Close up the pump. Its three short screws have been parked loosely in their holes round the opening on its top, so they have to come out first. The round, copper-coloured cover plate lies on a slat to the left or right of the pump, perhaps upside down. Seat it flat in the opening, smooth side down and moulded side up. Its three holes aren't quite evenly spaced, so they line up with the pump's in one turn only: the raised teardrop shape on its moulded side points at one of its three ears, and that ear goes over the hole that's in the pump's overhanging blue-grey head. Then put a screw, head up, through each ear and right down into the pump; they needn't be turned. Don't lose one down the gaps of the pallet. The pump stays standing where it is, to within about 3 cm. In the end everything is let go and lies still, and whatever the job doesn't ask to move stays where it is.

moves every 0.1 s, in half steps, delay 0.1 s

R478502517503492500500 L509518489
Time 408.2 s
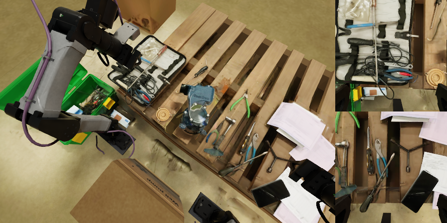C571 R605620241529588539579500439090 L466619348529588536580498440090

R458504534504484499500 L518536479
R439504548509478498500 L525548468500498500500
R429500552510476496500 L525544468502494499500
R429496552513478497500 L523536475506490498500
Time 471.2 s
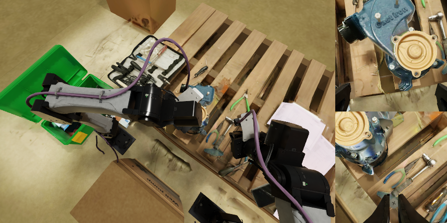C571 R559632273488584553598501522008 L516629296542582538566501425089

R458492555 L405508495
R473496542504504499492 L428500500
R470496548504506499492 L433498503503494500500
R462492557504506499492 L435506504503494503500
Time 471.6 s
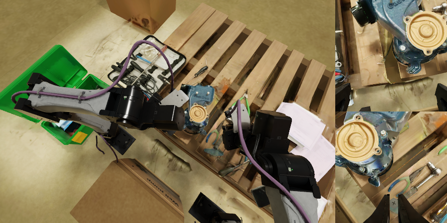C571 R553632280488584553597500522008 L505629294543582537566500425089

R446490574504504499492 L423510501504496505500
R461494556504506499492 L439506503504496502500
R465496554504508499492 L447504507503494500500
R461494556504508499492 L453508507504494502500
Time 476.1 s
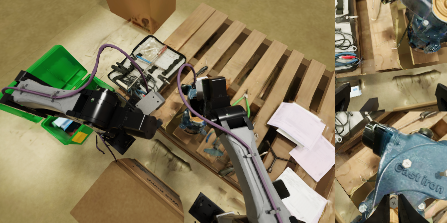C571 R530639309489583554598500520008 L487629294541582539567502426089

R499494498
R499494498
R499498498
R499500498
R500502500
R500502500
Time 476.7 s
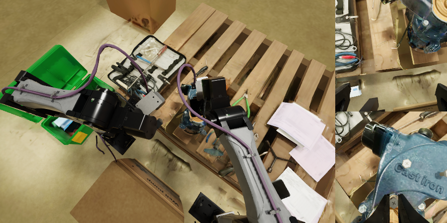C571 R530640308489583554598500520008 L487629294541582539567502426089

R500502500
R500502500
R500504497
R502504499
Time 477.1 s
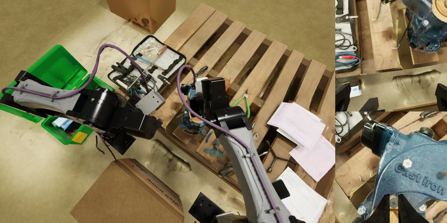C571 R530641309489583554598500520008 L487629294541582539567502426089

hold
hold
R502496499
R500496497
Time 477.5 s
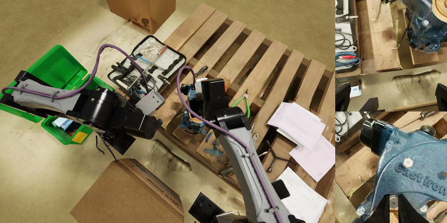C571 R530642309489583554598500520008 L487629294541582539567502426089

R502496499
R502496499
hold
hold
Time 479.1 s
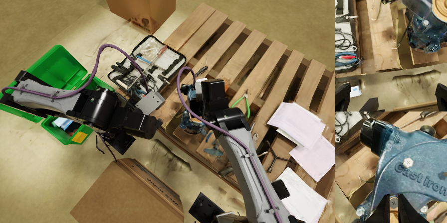C571 R530642309489583555598500520008 L487629294541582539567502426089

R500508503
R500510503
R500510503
R500510503
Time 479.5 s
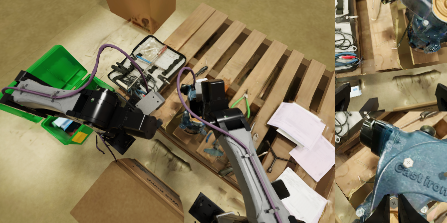C571 R530642309489583555598499520008 L487629294541582539567502426089

R500510503
R498510501
R500510500
R500508500
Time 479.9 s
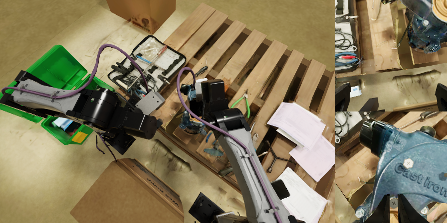C571 R530642309489582556598499520008 L487629294541582539567502426089

R500506500
R500504500
R500504500
R500504500
R500504500
R500504500
R500504500
R500504500
R500504500
R500504500
R500504500504500502493
R500506500510500502493
R500504500510500502516
R500500500507500502516
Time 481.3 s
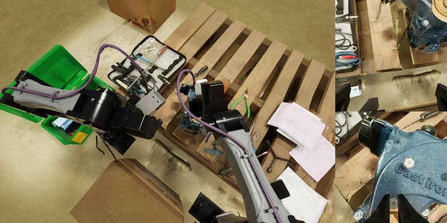C571 R530644309489581557598499520009 L487629294541582539567502426089

R500500500503500500513
hold
R500494500
R500494500
R500494500
R500494500
R500494500
R500494500
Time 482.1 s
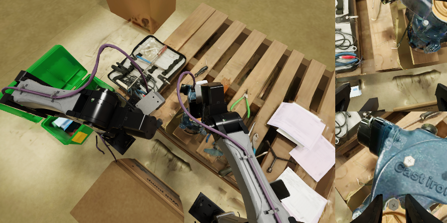C571 R530644309489581558598499520023 L487629294541582539567502426089

R500492500
R499492498
R499492498
R499492498
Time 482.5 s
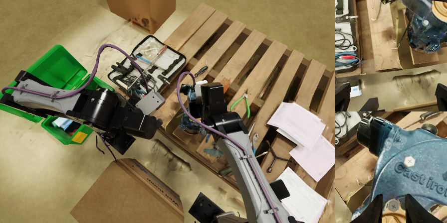C571 R530645309489581558598499520023 L487629294541582539567502426089

R500492497
R500492497
R500492497
R500492497
R500492497
R499482498
R500474500
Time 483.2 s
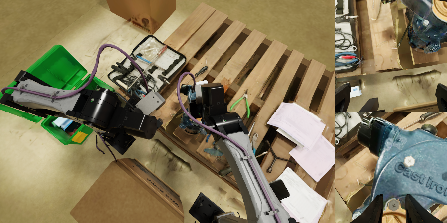C571 R530644309489580559598499520023 L487629294541582539567502426089

R500462500
R498448501
R498442501
R500450500
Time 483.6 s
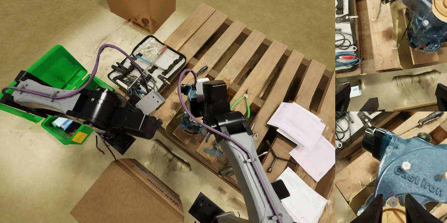C571 R530638309488579560598499520023 L487629294541582539567502426089

R504462510500506500500
R504472523503512500500
R507488542508522501500
R508502554510526502500
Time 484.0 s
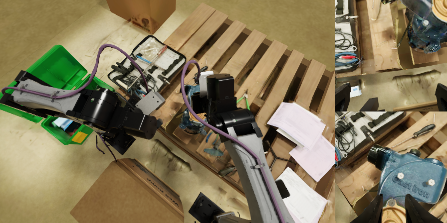C571 R531629311489576564598499517023 L487629294541582539567502426089

R505514549507522502500
R504512547508518501500
R503504543510516502500
R500506537508512501500
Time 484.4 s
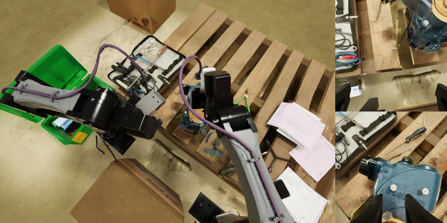C571 R532630315496574568600499508023 L487629294541582539567502426089

R497514530506508500500
R496520522503506500500
R495526518
R496534514
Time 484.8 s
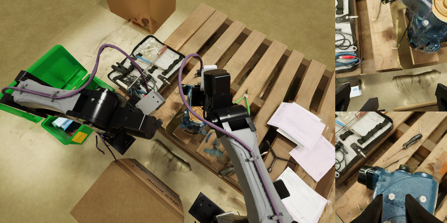C571 R532628318497570571600499505023 L487629294541582539567502426089

R498536513
R496534511
R496532511
R496530511
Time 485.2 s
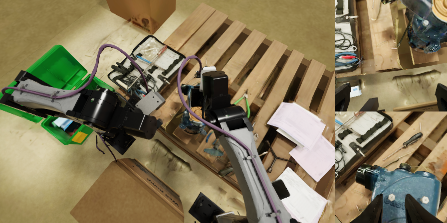C571 R532631318498571571600499504023 L487629294541582539567502426089

R496528511
R496528511
R496528511
R496528511
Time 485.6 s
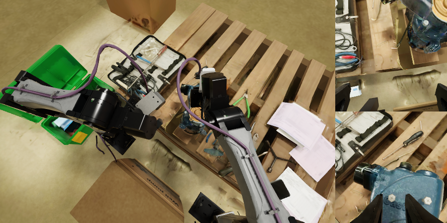C571 R532633318498571571600499504023 L487629294541582539567502426089

R496524511
R497522508
R497520508
R497520508
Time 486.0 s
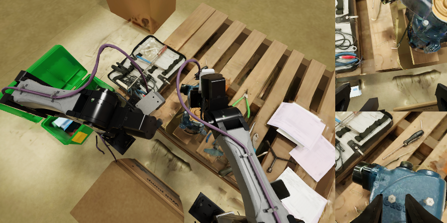C571 R532635319498571571600499504023 L487629294541582539567502426089

R497516508
R497516508
R498516507
R498516507
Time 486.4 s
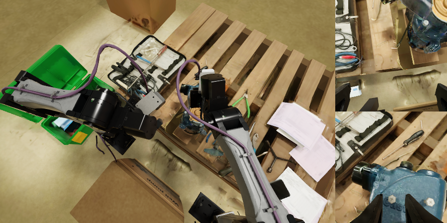C571 R532635319498571571600499504023 L487629294541582539567502426089

R498518507
R498516507
R498516507
R498516507
R498516507
R498516507
R497516505
R497516505
R497516505
R498512504
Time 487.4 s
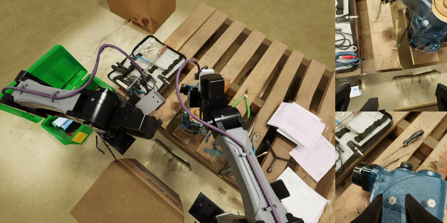C571 R532635319498570571600499503023 L487629294541582539567502426089

R498512504
R498510504
R498510504
R498510504
R497510503
R497510503
R498508501
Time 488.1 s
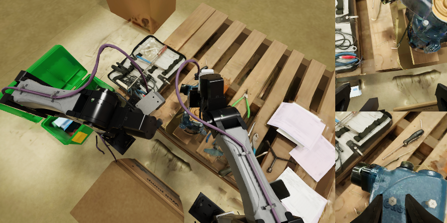C571 R532636319499571571600499503023 L487629294541582539567502426089

R500506503
R500506503
R500506503
R500506503
R500506503
R501504502
hold
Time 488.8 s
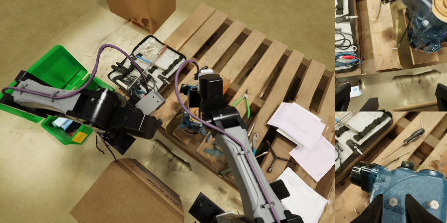C571 R532637319499571570600499503023 L487629294541582539567502426089

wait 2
R500502500
R500504500
R500508500
R502510499
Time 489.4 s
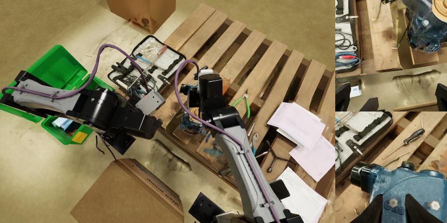C571 R532637320499571570600499503023 L487629294541582539567502426089

R502512499
R502512499
R500510500
R502510499
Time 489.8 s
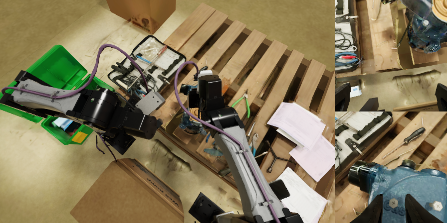C571 R532639320499571570600499503023 L487629294541582539567502426089

R500506500
R502506499
hold
R500504497
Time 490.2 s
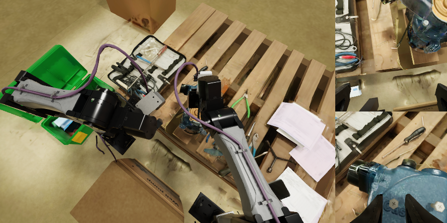C571 R532639320499571570600499503023 L487629294541582539567502426089

hold
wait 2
R502502499500500500492
R502500499500500500492
R502498499500500500487
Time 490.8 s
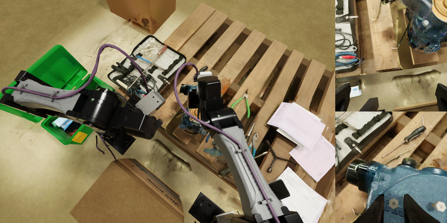C571 R532640320499571570600499503018 L487629294541582539567502426089

R502498499500500500489
R502498499500500500492
R500496500500500500493
R502498499500500500495
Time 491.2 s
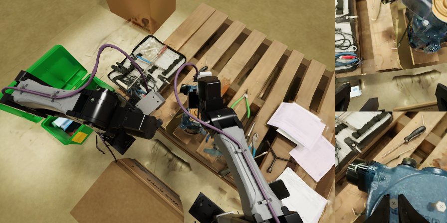C571 R532640320499571570600499503009 L487629294541582539567502426089

R500498500500500500495
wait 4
R500488500
R502478499
R502464499
R500452500
R499448496
R499454490
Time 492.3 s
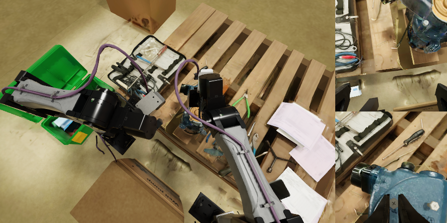C571 R532635320498570571600499503008 L487629294541582539567502426089

R490474458489494499492
R482484431483488499492
R481488426483486499492
R477480411486484499492
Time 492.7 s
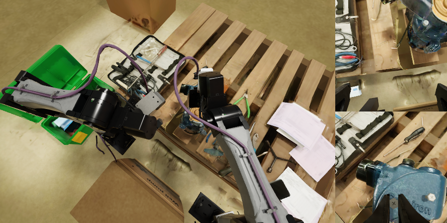C571 R531633316498574567600498505009 L487629294541582539567502426089

R478482402486482499492
R474490395482480497492
R480492422486482499492
R483498429486484499492
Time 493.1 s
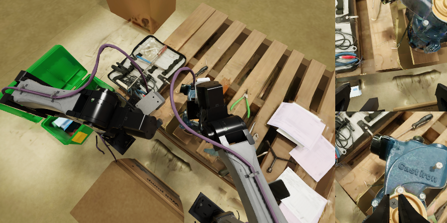C571 R527631304494578562599498511009 L487629294541582539567502426089

R486504435486486499492
R486504435486486499492
R488498450492488499492
R493498461496490501492
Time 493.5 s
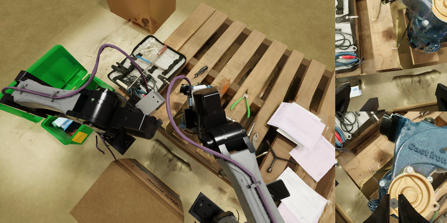C571 R525633297492582557599499516009 L487629294541582539567502426089

R496500471497492500492
R497502479498492501492
R497500484501494502492
R495498486501494502492
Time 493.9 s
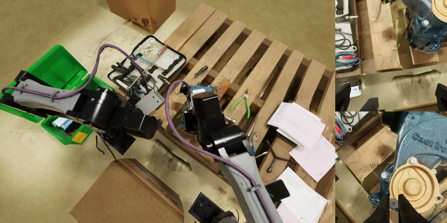C571 R525635294492584554599498517009 L487629294541582539567502426089

R494494490503494503492
R493490492505494503492
R493494492505494503492
R495494491504494502492
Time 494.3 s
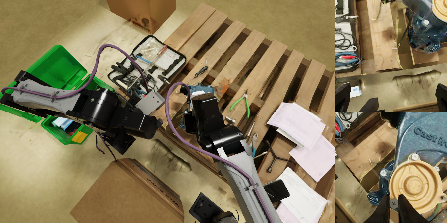C571 R525637294492584554599498517009 L487629294541582539567502426089

R493492492505494503492
R493490492505494503492
R493492492505494503492
R493490492505494503492
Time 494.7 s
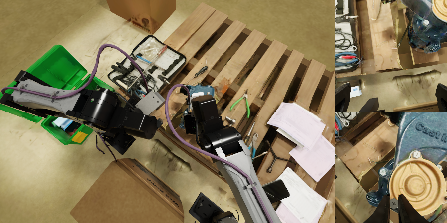C571 R525640293492584553599498517009 L487629294541582539567502426089

R493488492505494503492
R493486492505494503492
R493486492504494502492
R492486491503494503492
